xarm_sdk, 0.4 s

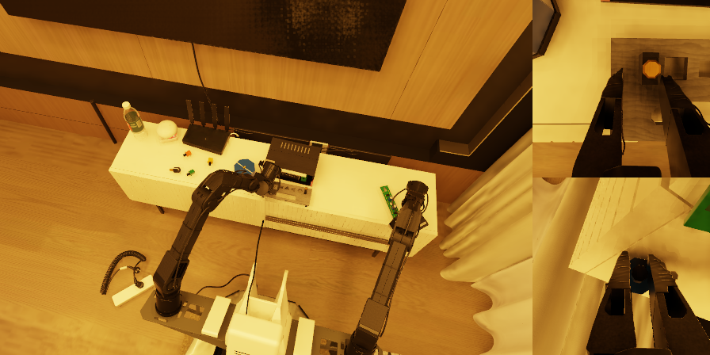R 483 -523 17, 10 -47 -88, 83 53 -19, 10. L 490 107 52, 56 1 -83, 0 -100 -1, 22. Camera -202 -51 1320, 49 12 -86, 24 -97 1
right.set_servo_cartesian([482.5, -523.3, 16.5, -167.8, 26.4, 128.0])
right.set_gripper_position(84)
left.set_servo_cartesian([490.2, 107.4, 51.7, -179.3, -33.9, -0.7])
left.set_gripper_position(182)

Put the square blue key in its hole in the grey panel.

right.set_servo_cartesian([483.7, -522.2, 17.6, -168.2, 26.7, 127.8])
right.set_gripper_position(0)
left.set_servo_cartesian([483.2, 104.9, 76.5, -180.1, -35.1, 0.2])
left.set_gripper_position(189)
